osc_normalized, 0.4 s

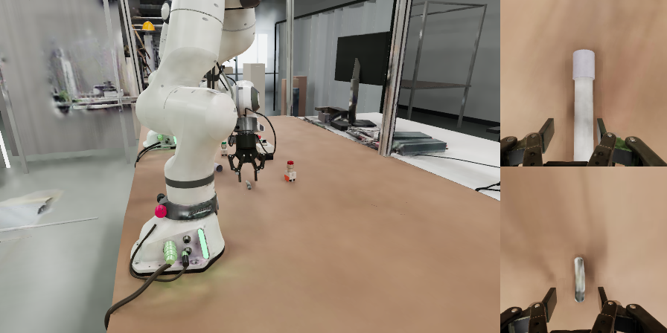R 237 -180 30, -3 -30 -95, 100 -9 -1, 56. L 130 106 41, 16 -28 -95, -91 -41 -3, 58. Camera -50 -1213 454, 26 91 -33, 96 -28 -1

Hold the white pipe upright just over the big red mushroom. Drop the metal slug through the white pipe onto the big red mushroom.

[-0.003, -0.001, -0.011, -0.001, 0.006, -0.005, -0.27, 0.000, 0.001, -0.014, -0.004, -0.001, 0.004, -0.32]
